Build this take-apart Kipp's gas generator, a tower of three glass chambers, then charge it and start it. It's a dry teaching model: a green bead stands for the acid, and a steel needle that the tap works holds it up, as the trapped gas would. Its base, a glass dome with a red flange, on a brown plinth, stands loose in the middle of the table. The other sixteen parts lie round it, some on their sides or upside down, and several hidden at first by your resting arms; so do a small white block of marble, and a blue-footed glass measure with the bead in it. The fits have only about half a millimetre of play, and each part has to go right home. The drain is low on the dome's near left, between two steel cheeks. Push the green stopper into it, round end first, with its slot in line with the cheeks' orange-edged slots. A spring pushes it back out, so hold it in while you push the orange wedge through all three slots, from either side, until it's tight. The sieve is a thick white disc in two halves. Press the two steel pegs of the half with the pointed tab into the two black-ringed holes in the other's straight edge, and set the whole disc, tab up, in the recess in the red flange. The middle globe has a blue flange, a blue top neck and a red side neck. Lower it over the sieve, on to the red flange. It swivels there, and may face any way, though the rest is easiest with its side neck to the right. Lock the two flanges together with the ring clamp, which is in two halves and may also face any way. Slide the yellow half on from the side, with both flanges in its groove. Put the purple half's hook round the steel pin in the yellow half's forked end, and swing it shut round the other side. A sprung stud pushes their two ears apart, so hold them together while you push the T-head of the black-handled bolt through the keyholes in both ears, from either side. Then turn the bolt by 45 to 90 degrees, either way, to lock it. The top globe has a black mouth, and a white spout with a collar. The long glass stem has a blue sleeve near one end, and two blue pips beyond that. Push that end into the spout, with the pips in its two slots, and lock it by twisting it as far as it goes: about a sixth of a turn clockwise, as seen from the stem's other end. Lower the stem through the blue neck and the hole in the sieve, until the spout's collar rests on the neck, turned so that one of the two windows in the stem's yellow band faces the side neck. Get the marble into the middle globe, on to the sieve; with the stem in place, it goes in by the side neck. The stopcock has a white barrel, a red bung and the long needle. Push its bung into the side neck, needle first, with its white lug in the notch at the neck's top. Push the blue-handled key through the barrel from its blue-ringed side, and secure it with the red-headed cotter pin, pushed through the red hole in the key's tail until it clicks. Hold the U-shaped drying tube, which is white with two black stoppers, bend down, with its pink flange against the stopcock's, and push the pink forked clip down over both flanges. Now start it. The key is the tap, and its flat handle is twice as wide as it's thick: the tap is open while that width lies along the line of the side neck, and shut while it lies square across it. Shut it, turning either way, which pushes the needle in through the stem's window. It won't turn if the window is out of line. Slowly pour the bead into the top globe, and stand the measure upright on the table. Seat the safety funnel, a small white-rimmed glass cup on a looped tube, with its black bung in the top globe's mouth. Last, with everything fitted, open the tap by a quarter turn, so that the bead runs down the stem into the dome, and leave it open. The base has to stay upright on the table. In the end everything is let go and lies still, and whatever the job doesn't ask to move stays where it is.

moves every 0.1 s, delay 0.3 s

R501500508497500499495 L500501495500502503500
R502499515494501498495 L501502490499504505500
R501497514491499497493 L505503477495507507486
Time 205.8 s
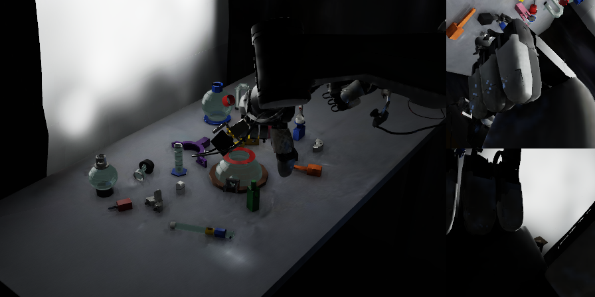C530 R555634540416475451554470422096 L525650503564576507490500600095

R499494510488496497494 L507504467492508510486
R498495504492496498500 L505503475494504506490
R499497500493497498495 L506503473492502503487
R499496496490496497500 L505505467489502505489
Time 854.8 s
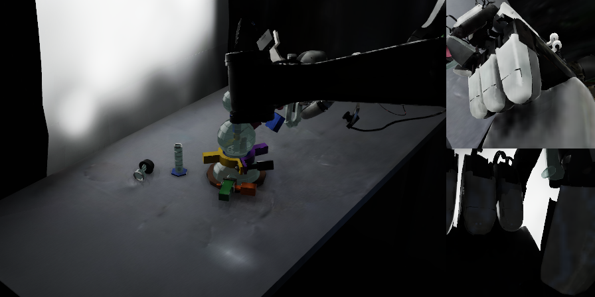C530 R543651555421521442560502420015 L531632547479586547585493552014

L502504500497498503490
L502503501
L499504500499502500490
L498504498500504499490
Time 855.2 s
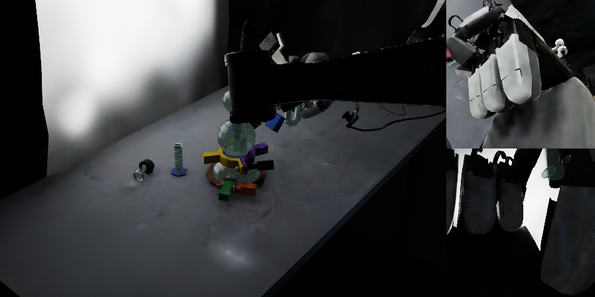C530 R543651555421521442560503420015 L531633547472586543582497558014

L497503498
L498501499
hold
hold
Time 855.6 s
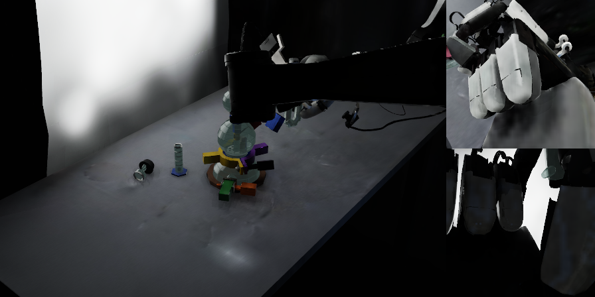C530 R543650555421521442560503420015 L531634547474586544583497555014

hold
L501500500500499500490
L502499501500498501490
L502501501500498501490
L501503500500498500490
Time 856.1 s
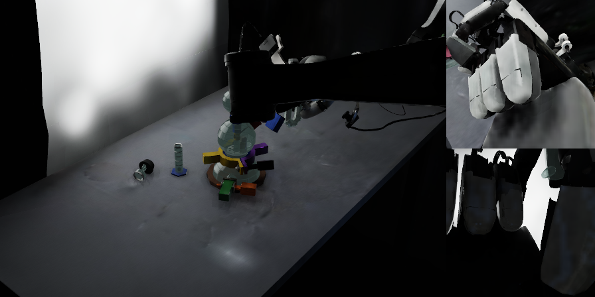C530 R543650555421521442560502420015 L531634547474586544583497555014

L500502499
L498502499500501499490
L498502499501503498490
L499502499501504498490
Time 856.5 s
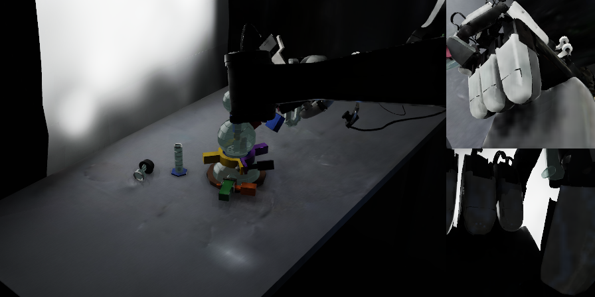C530 R543650555421521442560502420015 L531635547473586543582497557014

L500501500500504500490
L501500501499503501490
L501500501
L502500501499500502490
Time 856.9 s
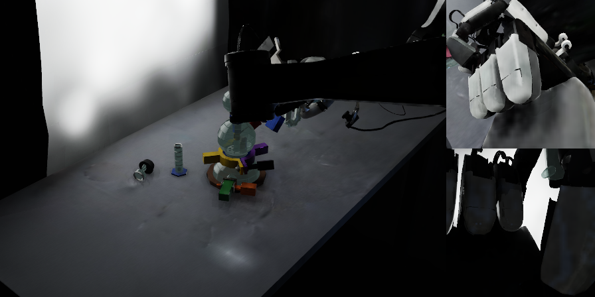C530 R543650555421521442560503420015 L531635547476586545584495553014

L501502500499499502490
L501502500500498501490
L499503499500497500490
L500503499500498499490
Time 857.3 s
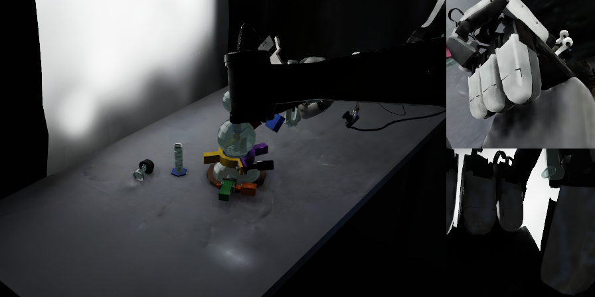C530 R543651555421521442560502420015 L531635547475586544585497553014

L500503499
L500502500
L501502500
L501502500
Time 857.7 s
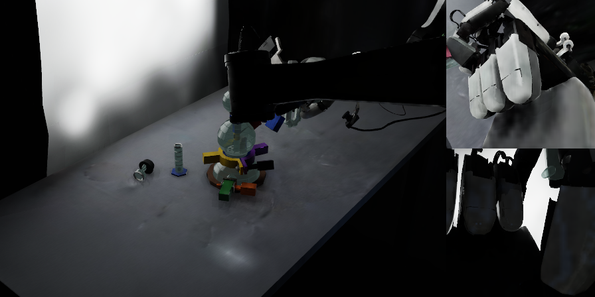C530 R543651555421521442560502420015 L531635547475586544584496555014

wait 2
L500500500
L500499500
L500499501500500500524
L500499501500500500524
L500499500500500500517
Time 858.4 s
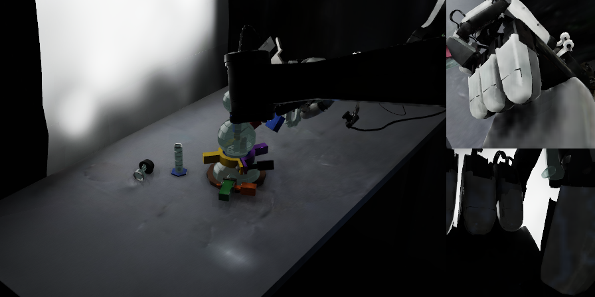C530 R543651555421521442560502420015 L531635547475586544584496555014

L500498501501500500512
L499498501501500500508
L500498500501500500506
L499498500501500500505
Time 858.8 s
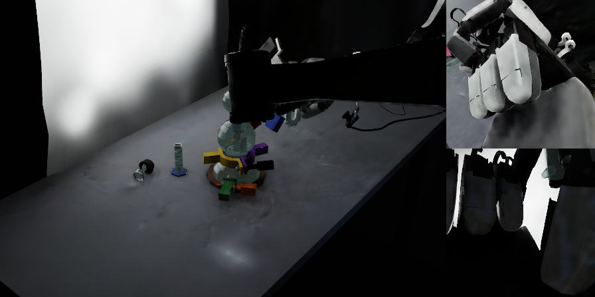C530 R543650555421521442560503420015 L531636547475587543583496555026

L500499500500500500505
L500500500500500500505
hold
hold
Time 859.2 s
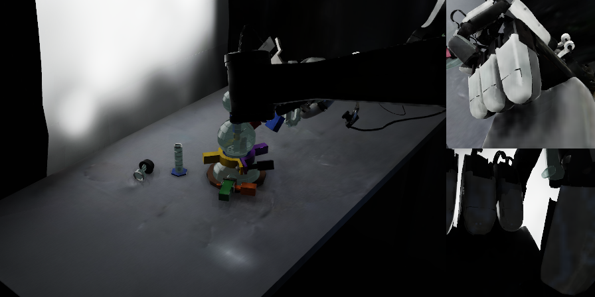C530 R543650555421521442560503420015 L531636547475586544583496555028

L501490498
L502481495
L502470494
L504466494
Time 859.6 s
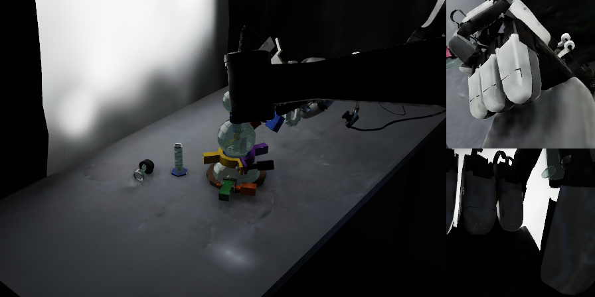C530 R543650555421521442560503420015 L531636546475587543583497555028

L502476496
L500488499
L499497499
hold
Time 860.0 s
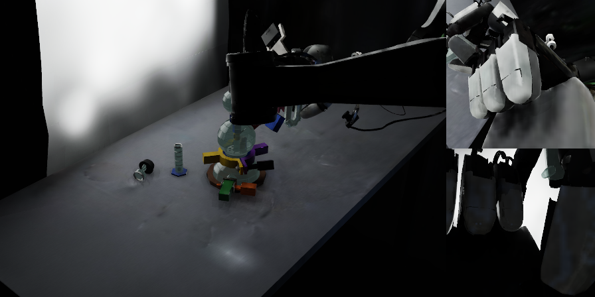C530 R543650555421521442560503420015 L533625545475586544584496555028

hold
hold
hold
L501494499499500497500
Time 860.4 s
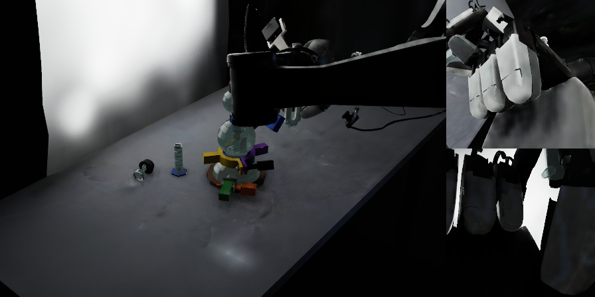C530 R543650555421521442560503420015 L532625544475586544583496555028

L503489498498501494500
L503492487499504491500
L504501475498506489500
L497513466500506491500
L491519464503504493500
L491517475500502496500
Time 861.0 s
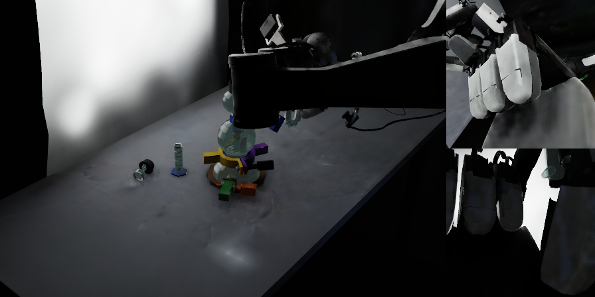C530 R543650555421521442560503420015 L535623540488590542585487551028

L486517478502498497500
L481513479509496497500
L477522475509494497500
L475525478506492497500
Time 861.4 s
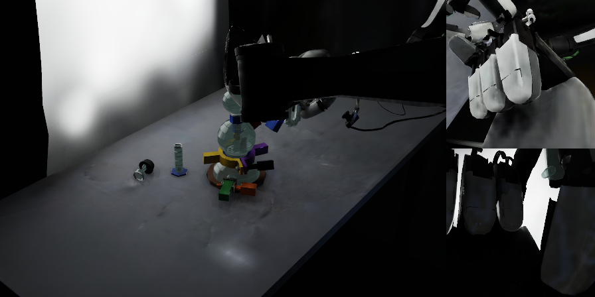C530 R543650555421521442560503420015 L532626531496587549585477547028

L482522484504494498500
L489519489503496498500
L493517493502496498500
L493515495502497498500
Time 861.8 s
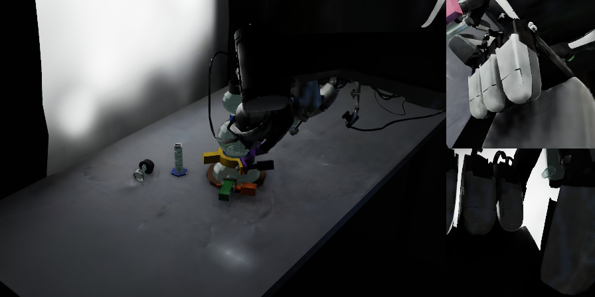C530 R543650555421521442560503420015 L523633523493581558579469552028

L495513495502498498500
L496510497502498498500
L496509497501498499500
L496508498501498499500
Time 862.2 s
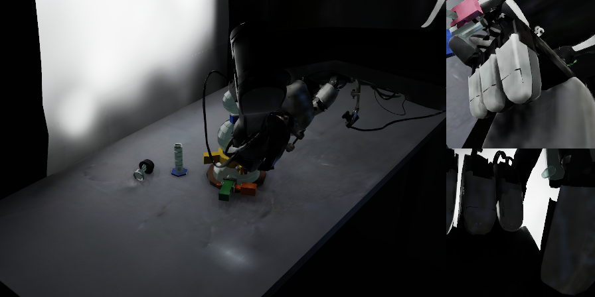C530 R543650555421521442560503420015 L520637521492579561576465555028

L496508497501498499500
L496507497502498499500
L498505498
L499503500
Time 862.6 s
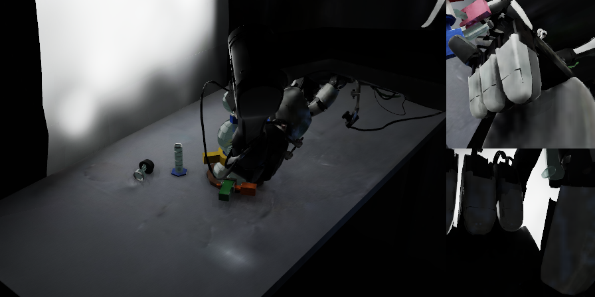C530 R543650555421521442560503420015 L519640520491578562574463556028

hold
hold
hold
R500500500500500500524
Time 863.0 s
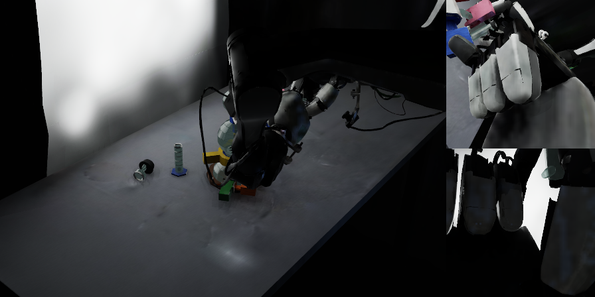C530 R543650555421521442560503420015 L518641520491577563573462557028

R500500500500500500524
R500500500500500500517
R500500499500500500512
R500500500500500500508
R500500500500500500506
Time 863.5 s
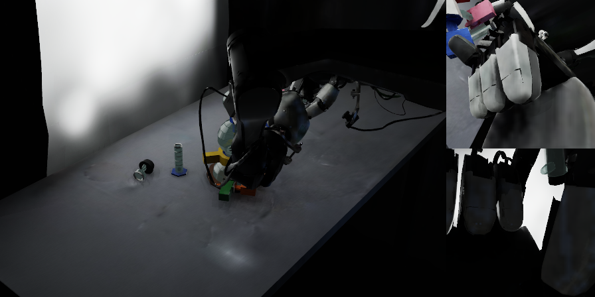C530 R543650555421521442560503420025 L518641520491577563573462557028

R500500500500500500505
hold
hold
hold
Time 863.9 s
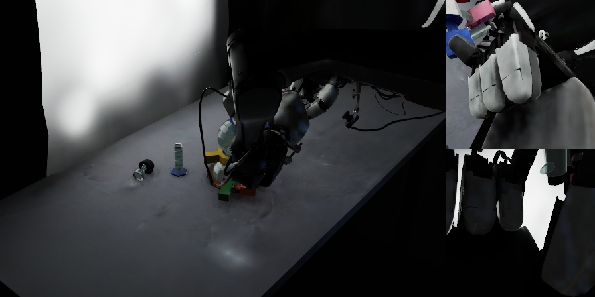C530 R543650555421521442560503420029 L518641520491577563573462557028

hold
R506493504
R511486507
R517480513
R520477518
R514486514
R508495509
R503499503
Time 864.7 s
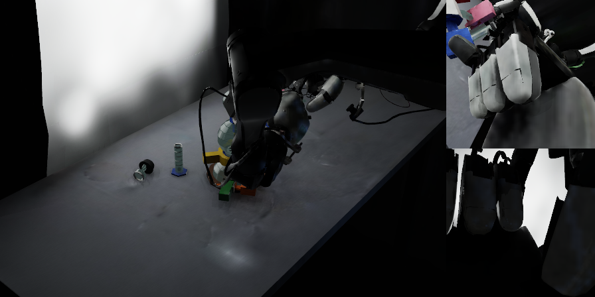C530 R547643557421518441560502420029 L518641520491577563573462557029

R502501499
R501501499
hold
hold
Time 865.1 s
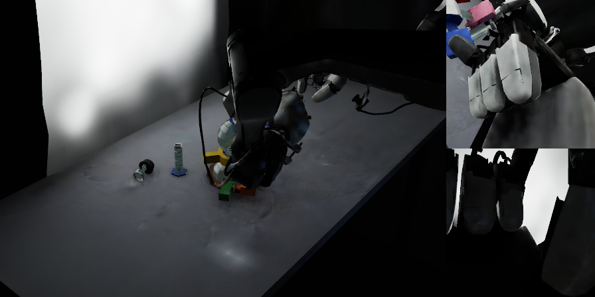C530 R549642560421520442559503420029 L518641520491577563573462557029

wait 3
L503492506499497499500
L506483511498495498500
L513476513497494493500
L515474513496492488500
L515479509495492485500
L515484505495493484500
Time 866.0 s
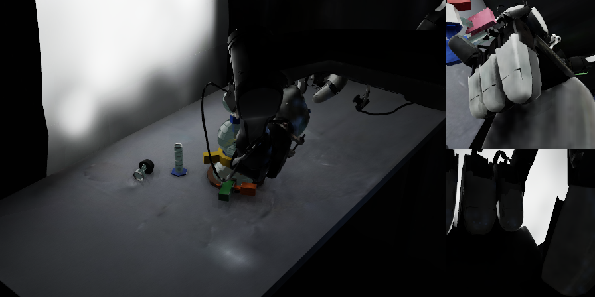C530 R549642559421520442559503420029 L519637523490579560567461563029

L515489501495494484500
L514492499495495484500
L515495498495496483500
L514497497495496483500
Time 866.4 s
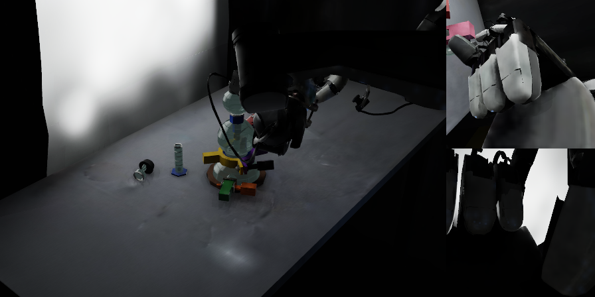C530 R549642559421520442559503420029 L523632526502585553549453573029

L514498496495496483500
L515498496495496483500
L515498496496496483500
L516499496496496483500
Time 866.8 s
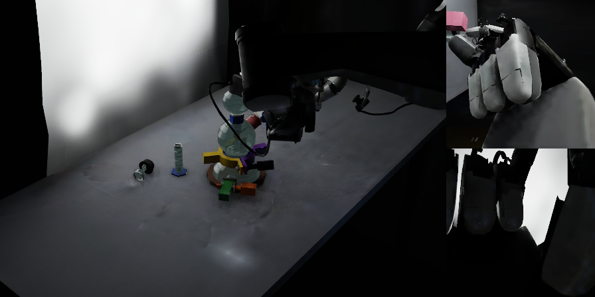C530 R549642559421520442559503420029 L527631525520586548531448580029

L516499496496496483500
L516499495496497483500
L517499495496497483500
L516500495496496483500
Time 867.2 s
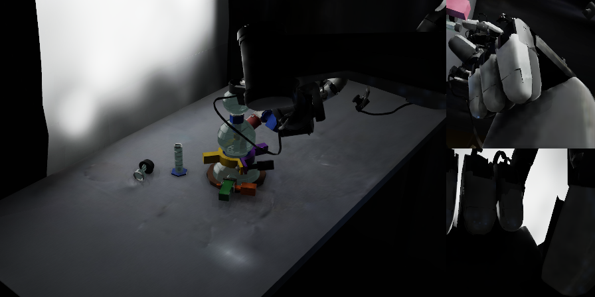C530 R549642559421520442559503420029 L532632523538581545511448585029

L517499495496496482500
L517499495496497482500
L516498495496497483500
L515498495496496483500
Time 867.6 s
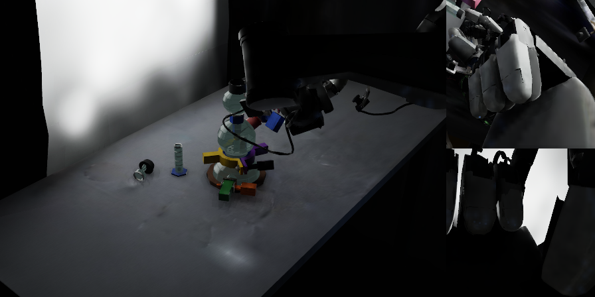C530 R549642559421520442559503420029 L538632521555572543493453588029

L516498496496496483500
L517498496496496483500
L517497496497496482500
L516496496497496482500
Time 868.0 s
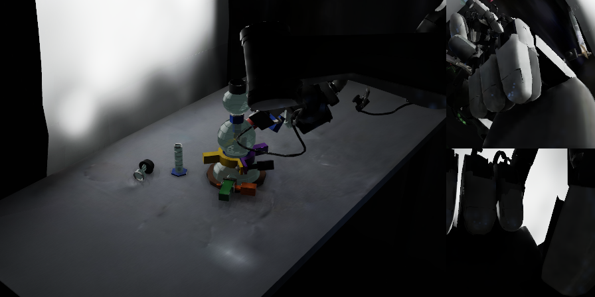C530 R549642559421520442559503420029 L543632520568559543476462589029

L514497495496496483500
L514497495497496483500
L514496496497496483500
L514497496496495483500
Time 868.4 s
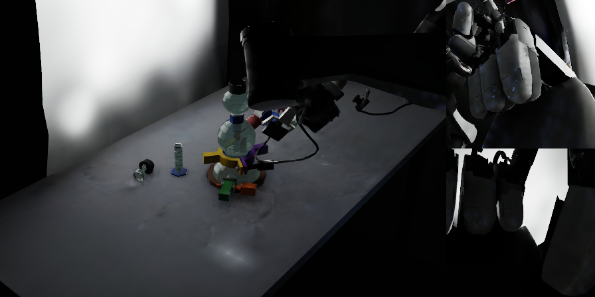C530 R549642559421520442559503420029 L548631518578542546461475589029

L513496497496495483500
L514495497497495483500
L512495497497495483500
L512495497496495483500
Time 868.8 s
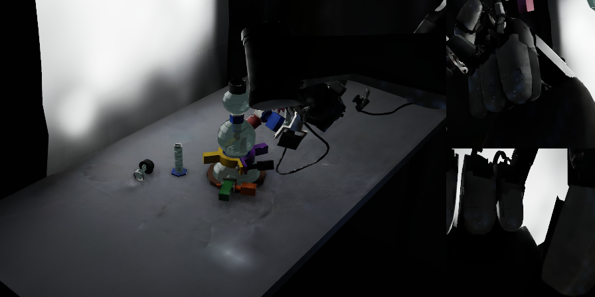C530 R549642559421520442559503420029 L553631517583524551450491586029

L510495497496494483500
L510494498497494483500
L510495498497494483500
L509495498497494484500
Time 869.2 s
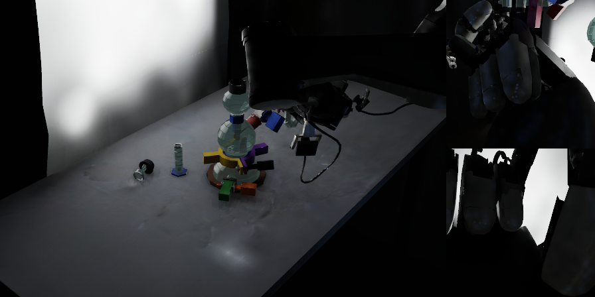C530 R549642559421520442559503420029 L557629516582506558442509581029

L508496498496494484500
L508497498496494483500
L507496498496494483500
L506497498496493484500
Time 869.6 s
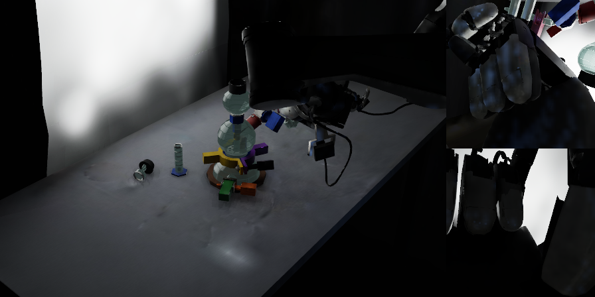C530 R549642559421520442559503420029 L559627516575490566439528574029

L506496499497493484500
L505497499497493484500
L504498499498496490500
L503500499
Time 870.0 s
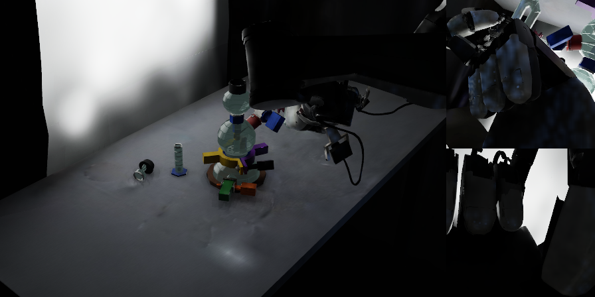C530 R549642559421520442559503420029 L561626516563477574440546565029

L503499499
L502500499
L502500499
L502500499
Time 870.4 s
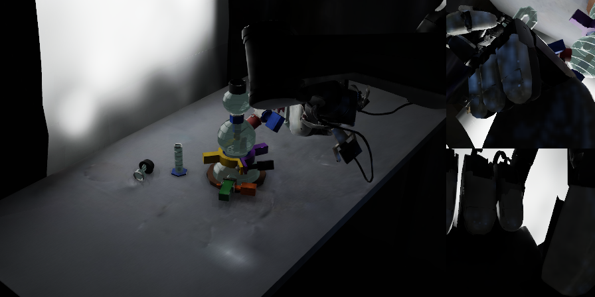C530 R549642559421520442559503420029 L561626516558473577441552562029

L502499499
hold
hold
hold
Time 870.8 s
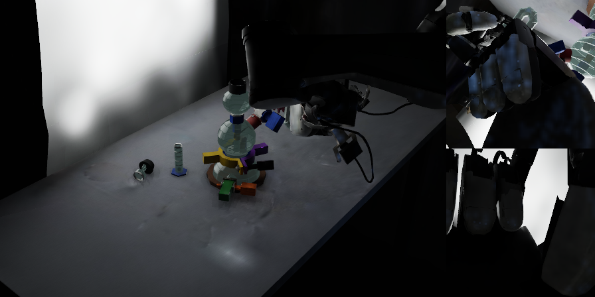C530 R549642559421520442559503420029 L561626516558473577442552562029

hold
L500499501498497494500
L501499501496494487500
L501498501496492484500
L500498501497492484500
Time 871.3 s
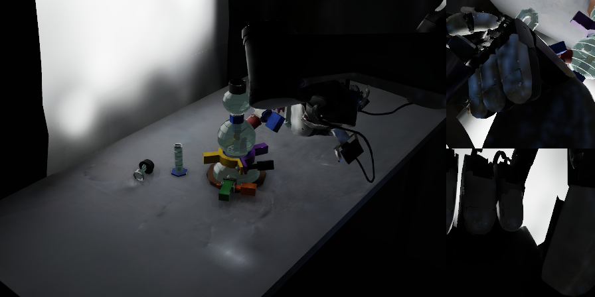C530 R549642559421520442559503420029 L561626516555472578442555560029

L500499500496492485500
L499500500496491485500
L499500501496491485500
L498502500495491485500
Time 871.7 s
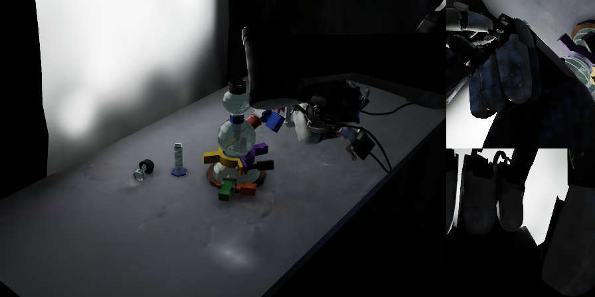C530 R549642559421520442559503420029 L561625516538466586450571550029

L497502500496491485500
L497502500496491485500
L497504500496491485500
L496503500496491486500
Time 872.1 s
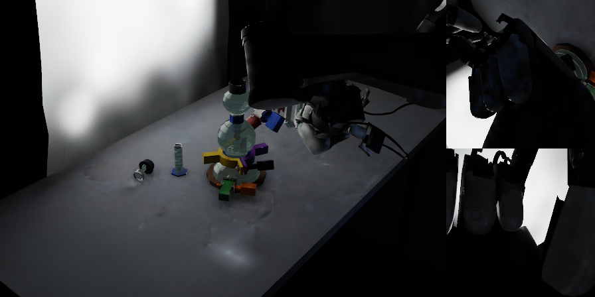C530 R549642559421520442559503420029 L559625516517465592461584539029

L495505500495490486500
L492505501496489486500
L493506500496490486500
L493507499495490486500
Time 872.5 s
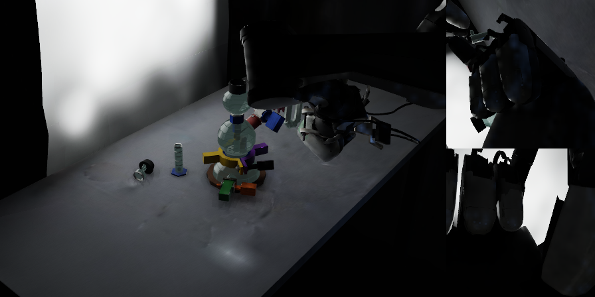C530 R549642559421520442559503420029 L557627516496470595476593528029

L493507499495490486500
L492507500496489487500
L491508500496489487500
L491509500496489486500
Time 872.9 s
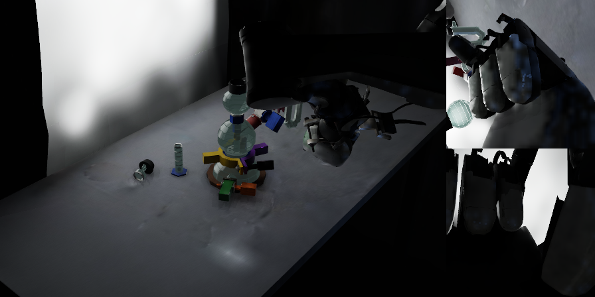C530 R549642559421520442559503420029 L555629516476480595493598519029

L490509500496489486500
L491510499496489487500
L490510499496488487500
L490511499496488487500
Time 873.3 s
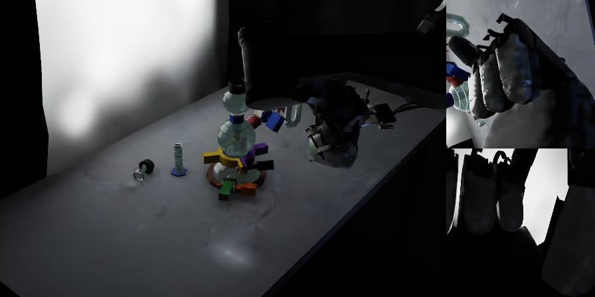C530 R549642559421520442559503420029 L551632516457492590510599514029

L490510500497489487500
L490511500497489487500
L489511500497488486500
L489511501497488486500
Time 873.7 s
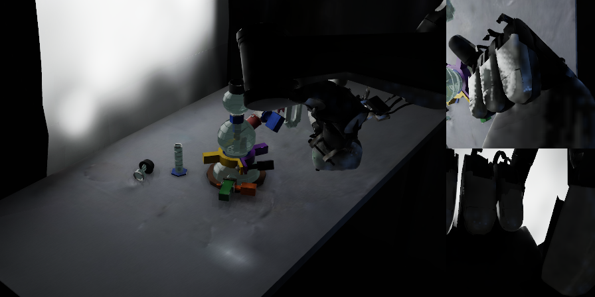C530 R549642559421520442559503420029 L547636515442507581527596512029

L488510502498488487500
L488510503499488487500
L487510505500488486500
L487510507501489486500
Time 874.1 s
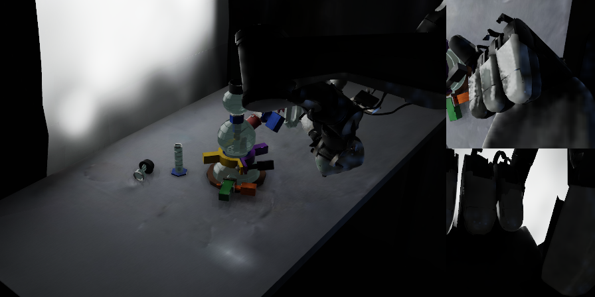C530 R549642559421520442559503420029 L543640515432523569544589514029

L486507511503490486500
L485505514505490486500
L484501520508492487500
L485498523510495488500
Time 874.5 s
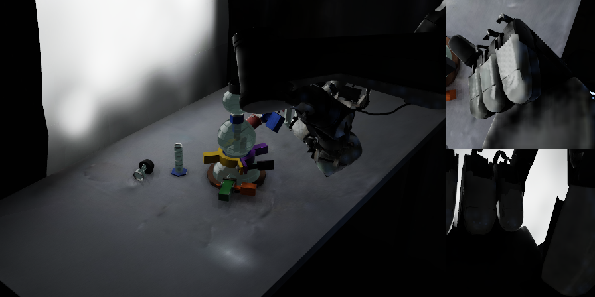C530 R549642559421520442559503420029 L539643517428538558559578523029

L490498516507498493500
L491498514505500496500
L492499515506499497500
L494500511505499498500
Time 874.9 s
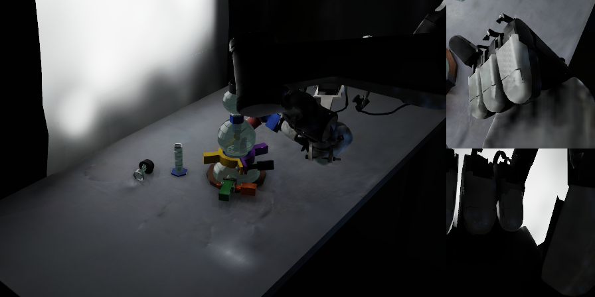C530 R549642559421520442559503420029 L534642524429543556568564536029

L497501505
L498501501
hold
hold
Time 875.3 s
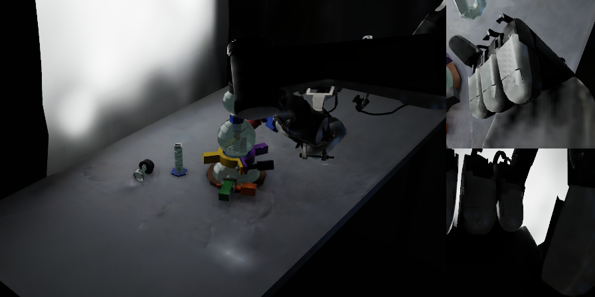C530 R549642559421520442559503420029 L533642528430542558569560540029

hold
hold
hold
hold
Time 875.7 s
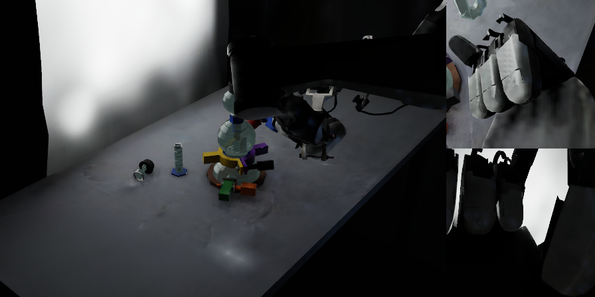C530 R549642559421520442559503420029 L532642528430542558569560540029

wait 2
L499500500500500499479
L498500499500499498479
L498500499
L498500500500500498506
L498500501500501498524
